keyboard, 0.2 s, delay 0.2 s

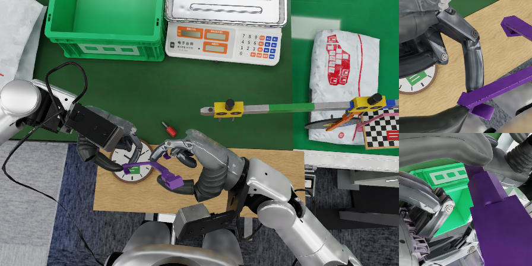R -67 524 50, -92 38 -13, -28 -38 88, 24, tips 66 139 104, 67 144 131, 26 100 80, 22 99 84, 8 124 87. L -144 623 59, 29 38 -88, -82 -37 -44, 8, tips 36 -139 98, 22 -131 143, -11 -109 87, -17 -112 85, -26 -133 88. Camera 908, 0 98 20, 100 0 0

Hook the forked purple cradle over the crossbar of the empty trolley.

R> s1 x24 L> r1 x8
